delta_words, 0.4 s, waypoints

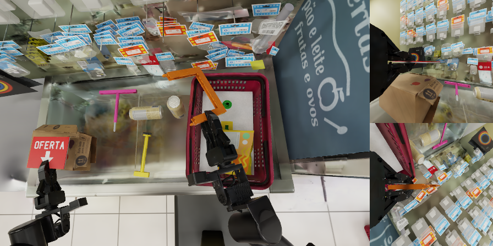R -4 593 167, -28 7 96, 55 -80 22, 16. L -631 671 16, -31 0 95, -1 100 -1, 5. Camera 882, -13 96 24, 99 13 0

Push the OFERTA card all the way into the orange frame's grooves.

R left 2 up 2 tipaway 0 close 16 L right 6 up 6 away 6 tipaway 1 close 5
